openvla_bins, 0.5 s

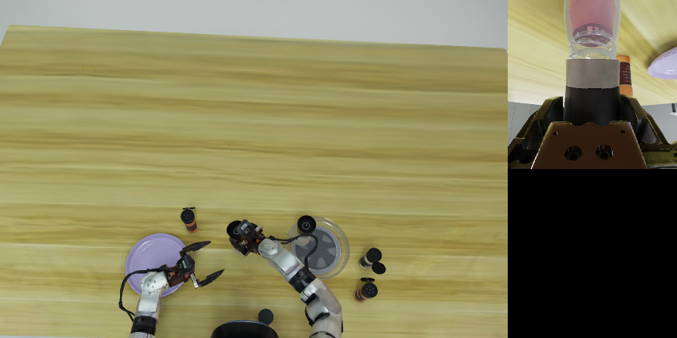R -46 187 1132, -59 -20 78, -67 66 -34, 52. L -109 242 1052, 88 -35 32, -46 -80 39, 78. Camera 1218, 2 -44 -90

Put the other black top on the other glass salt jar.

136 135 128 158 99 143 35 128 128 128 128 128 128 252
